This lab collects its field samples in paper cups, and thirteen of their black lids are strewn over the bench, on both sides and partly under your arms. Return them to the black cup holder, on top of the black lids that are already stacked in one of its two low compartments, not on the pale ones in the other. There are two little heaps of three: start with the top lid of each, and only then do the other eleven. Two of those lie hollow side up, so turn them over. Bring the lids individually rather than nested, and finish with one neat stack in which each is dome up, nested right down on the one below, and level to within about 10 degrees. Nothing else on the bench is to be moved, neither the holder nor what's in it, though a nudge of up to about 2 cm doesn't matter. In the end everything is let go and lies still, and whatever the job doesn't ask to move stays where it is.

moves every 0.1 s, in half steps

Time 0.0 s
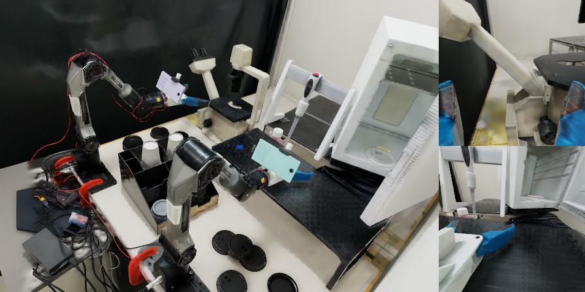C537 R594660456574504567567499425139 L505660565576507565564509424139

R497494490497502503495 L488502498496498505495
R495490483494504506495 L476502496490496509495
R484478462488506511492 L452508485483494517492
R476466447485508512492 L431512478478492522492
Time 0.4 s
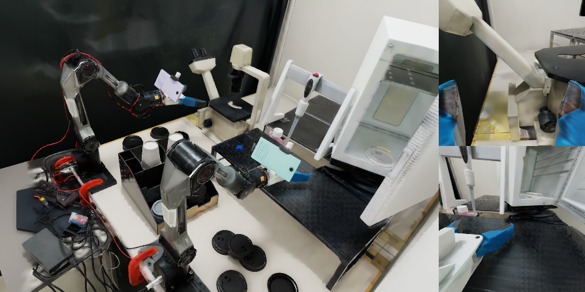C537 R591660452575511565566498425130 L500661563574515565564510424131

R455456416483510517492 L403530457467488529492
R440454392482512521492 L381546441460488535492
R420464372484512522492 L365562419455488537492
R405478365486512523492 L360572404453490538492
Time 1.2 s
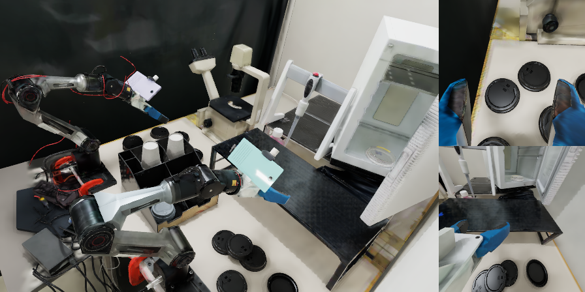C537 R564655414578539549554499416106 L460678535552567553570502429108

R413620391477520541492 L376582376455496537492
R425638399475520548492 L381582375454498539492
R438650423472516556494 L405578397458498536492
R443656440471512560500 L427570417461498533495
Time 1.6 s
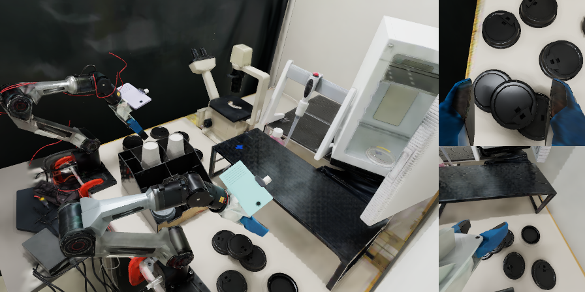C537 R553676398569564534544500410097 L441690517535586536571501429098

R451636464476506555500 L462542451476498519500
R459614473479504548500 L482522473486500510500
R474568483488502530500 L494508487492498504500
R484534490492502516500 L497506490
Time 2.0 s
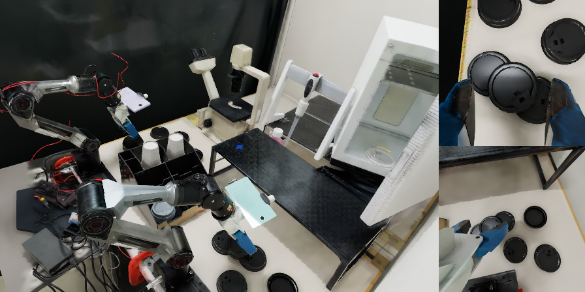C537 R547691395553581526543501410096 L438693514530590531571500430097

R489514494497502508500 L497504490
R491510495 L499502491
R493508495 L498502493
R493508495
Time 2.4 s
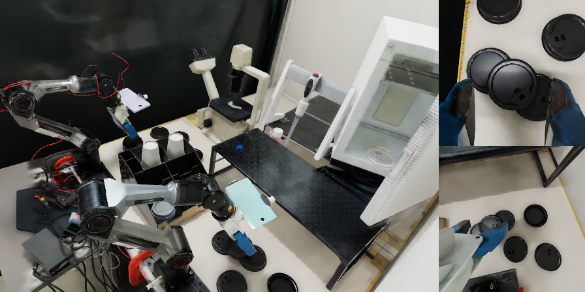C537 R547692394552582525542501409096 L438694513529591530571500430097

R493508495
R494506498
R496504499
hold
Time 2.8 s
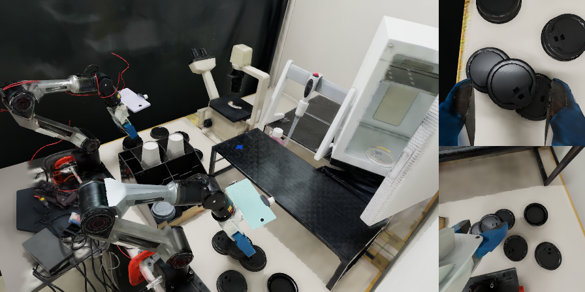C537 R546693394551583525542501409096 L438694513529591529571500430097

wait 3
L504510501506500494500
L505522504513500488500
L503534503507500492500
L502538507502500501500
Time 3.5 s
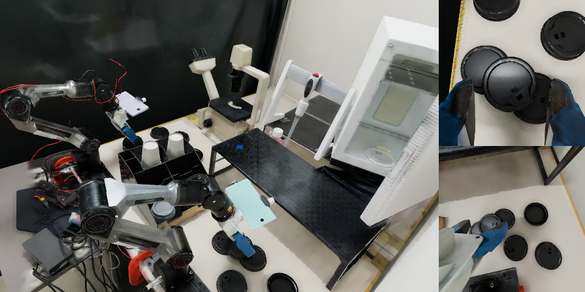C537 R546693394551583525542501409096 L438697512532590531571499430097

L504530508499502504500
L504530508496502505500
L500520506499502504495
L500512506501502503495
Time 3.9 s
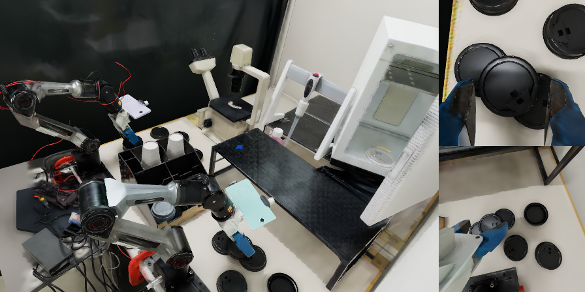C537 R546693394551583525542501409096 L439701512530591529571499430094

L498508506502500501492
L498506506502500501492
L498506506502500501492
L498506506502500501492
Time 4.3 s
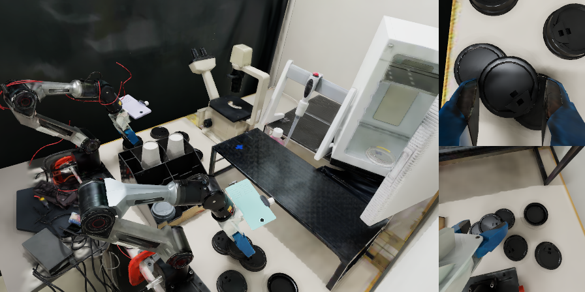C537 R546693394551583525542501409096 L439701512530591529571499430083

L498504506502500501492
L499502504502500501492
L497502501502500501492
L497500501500500500492
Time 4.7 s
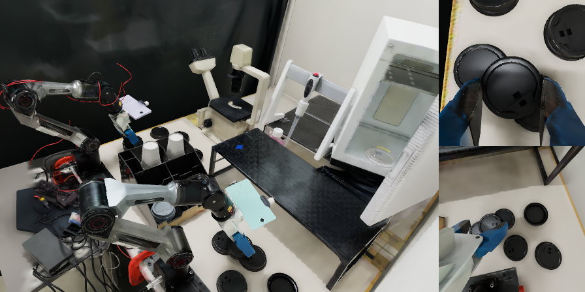C537 R546693394551583525542501409096 L439701513530591529571499430076

L497500501500500500495
L498500499500502500495
L500482500506502494506
L501462498513502488500
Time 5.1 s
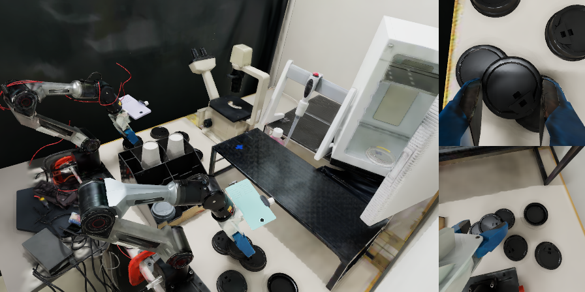C537 R546693394551583525542501409096 L439701513531590531571500430076

L514438496524506474500
L525420494532510464500
L551394482534522459500
L574372471532534458500
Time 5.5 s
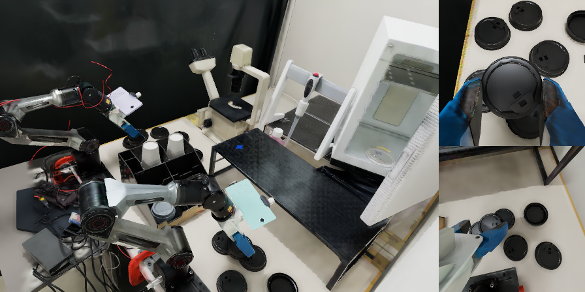C537 R546693394551583525542501409096 L444687513550575543565499424076

L589362453523542464500
L599354441518546466500
L603358424511550474500
L603366413505552479500
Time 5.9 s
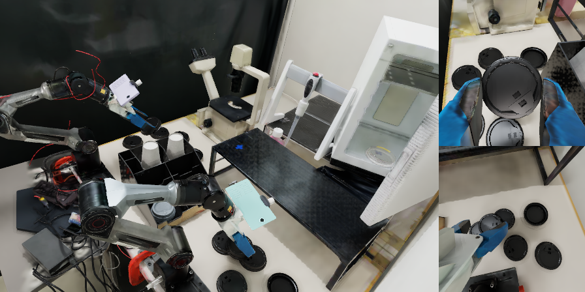C537 R546693394551583525542501409096 L460665503572561532542499409076

L607382400501552485500
L608396392499550491500
L609412382495548496500
L609422382496544499500
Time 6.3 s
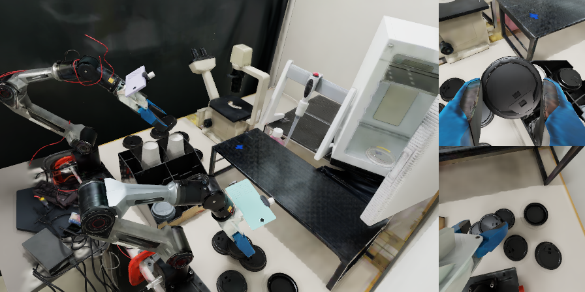C537 R546693394551583525542501409096 L477651485579561508513497401076

L610448373499542504500
L610470363497542509500
L602504362499536515500
L596526364502534520500
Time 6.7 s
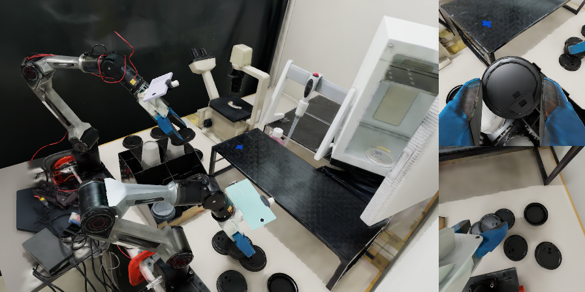C537 R546693394551583525542501409096 L494652463572569490490497401076

L582564374504528525500
L574580390505522527500
L556602418507514528500
L543612443507508528500
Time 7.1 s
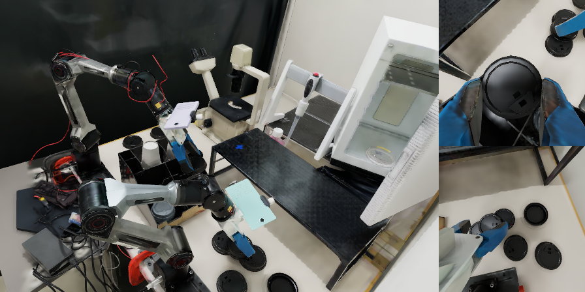C537 R546693394551583525542501409096 L504669446556581485477498403076

L528598469506502525500
L521578488506498519500
L516550497502498511500
L512534502501496509500
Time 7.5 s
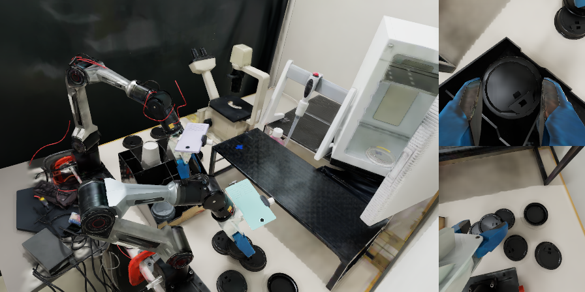C537 R546693394551583525542501409096 L506685445544589489477499403076

L512512502
L513498498
L511488498
L511484498
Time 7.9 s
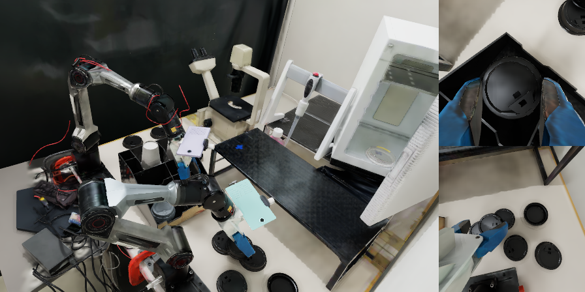C537 R546693394551583525542501409096 L506687445543590490477500403076

L511486498
L511486500
L507488498
L504492499
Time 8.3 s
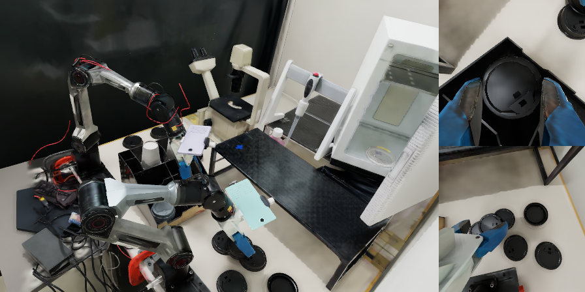C537 R546693394551583525542501409096 L507686445544589489478499403076

L501496498
hold
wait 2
R501514503497500508500 L498504499
R502526505493500514500 L497508497501502503500
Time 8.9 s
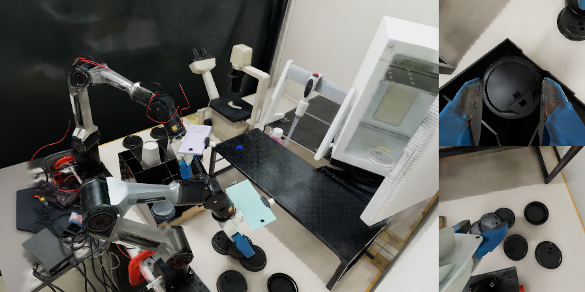C537 R546695394548585523542502409096 L507686445544589489478499402076

R505532504492500516500 L497512497
R511526506493500514500 L497518497502502505500
R514516507497500509500 L496520499
R516510508498500506500 L498522499
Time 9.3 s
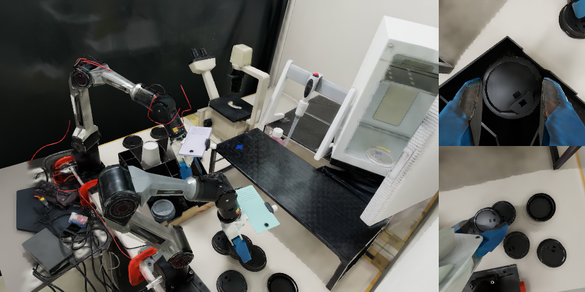C537 R544701393537591519542502409096 L507687445543590490478499402076

R516502508500500500495 L498522499502502505500
R516494510503500497495 L498522499502502505500
R516490508504500495492 L498518499
R516490508502500494492 L499510497
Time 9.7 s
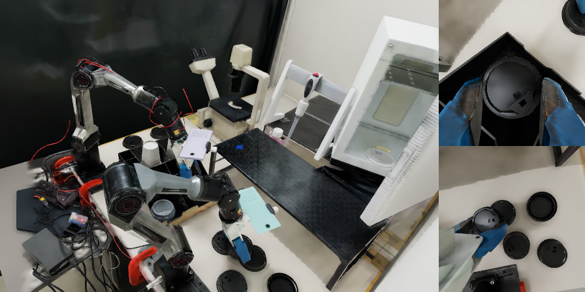C537 R544702393536592518541502409088 L507690445541591490478500402076

R516490508502500494492 L499506497
R516488510504500495492 L499506497
R513490507502500494492 L498506499
R509494505501498496492 L498506499
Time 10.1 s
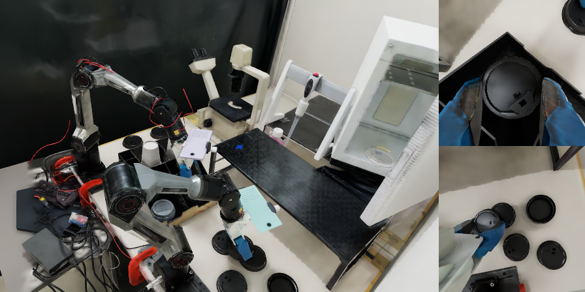C537 R546701394538591519541502409076 L507690445541591490478500402076

R503498503500500500492 L498506499
R502500501500500500492 L498504499
R499500502500500500492 L498504499
R498500499500500500495
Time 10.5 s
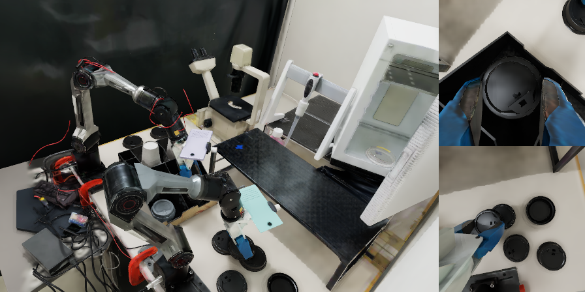C537 R546701394538590519542502409073 L507690445541591490478500402076

R498502499500500500495
R498502499499500502506
hold
L498502499500500500521
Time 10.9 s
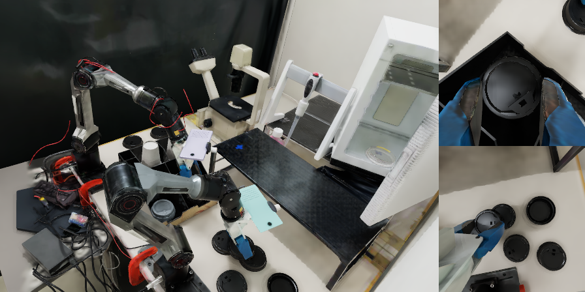C537 R546701394538591519542502409072 L507690445541591490478500403080

L500502500500500500521
L500502500500500500512
hold
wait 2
R498484499505500491500 L498478499498500495500
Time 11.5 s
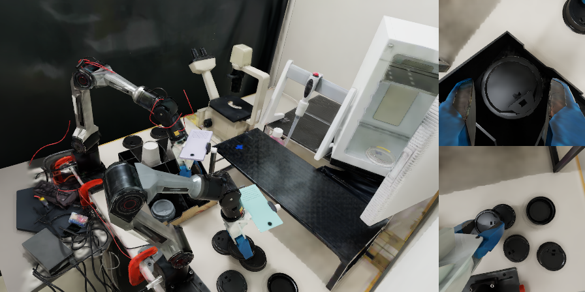C537 R547701394538590519542502409072 L507690445541591490478500403095

R498468499508500484500 L498456499497500490500
R486448514514492471500 L496418499494500481500
R473436529519482464500 L492386497490500473500
R443434565519462469500 L484360516487496466500
